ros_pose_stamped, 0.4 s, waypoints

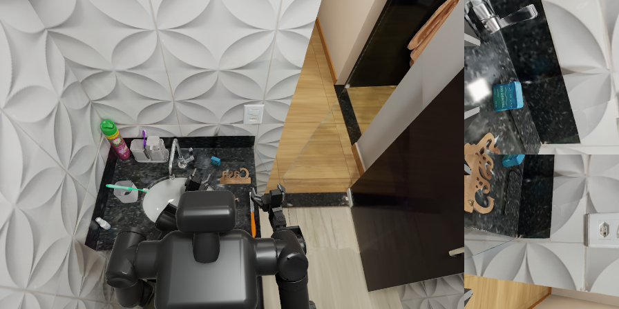R 358 -228 106, 95 15 -28, 16 -99 2, 107. L 446 55 48, 92 -29 -28, -34 -92 -20, 65. Camera -154 -47 1223, 51 -3 -86, -3 -100 2
right_pose: {position: {x: 0.3578, y: -0.2285, z: 0.1055}, orientation: {x: -0.796, y: -0.069, z: -0.600, w: 0.040}}
right_gripper: {position: 0.1066}
left_pose: {position: {x: 0.4461, y: 0.0551, z: 0.0485}, orientation: {x: 0.773, y: -0.200, z: 0.601, w: 0.029}}
left_gripper: {position: 0.0647}

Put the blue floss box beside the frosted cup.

left_pose: {position: {x: 0.5008, y: 0.0022, z: 0.0295}, orientation: {x: 0.785, y: -0.159, z: 0.587, w: 0.119}}
left_gripper: {position: 0.0646}
